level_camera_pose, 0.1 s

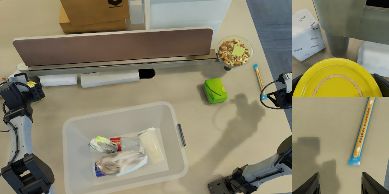R 554 836 372, -20 83 53, 94 1 35, 47. L -527 877 420, -24 60 76, 95 0 30, 76. Camera 951, 0 92 39, 100 0 0
R639709343480583553594501535047 L368719355476560576595500530076

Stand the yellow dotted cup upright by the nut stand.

R639709343480582553594501535048 L369717354476560576595500530073
